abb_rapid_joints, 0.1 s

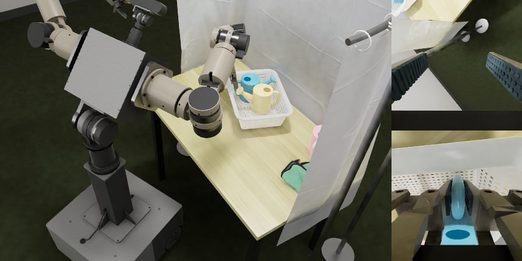R joints 56 106 94 35 -20 60 -103, 701 -247 85, 18 -23 -96, 78 63 0, 15. L joints -106 41 31 -103 56 -65 -78, 599 308 336, 45 -35 -82, -37 76 -53, 76. Base. Camera -652 -991 1349, 56 41 -72, 59 -81 0
T_ROB_R: MoveAbsJ [56.2,106.3,94.2,35.1,-19.6,59.7,-103.0], vmax, fine, tool0;
T_ROB_R: g_MoveTo 15.0;
T_ROB_L: MoveAbsJ [-105.5,41.1,31.2,-102.9,56.5,-64.9,-77.5], vmax, fine, tool0;
T_ROB_L: g_MoveTo 75.6;
Set_base [0.0,0.0,0.0];

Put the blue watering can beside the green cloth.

T_ROB_R: MoveAbsJ [56.9,106.2,94.6,34.1,-19.5,61.4,-103.5], vmax, fine, tool0;
T_ROB_R: g_MoveTo 0.0;
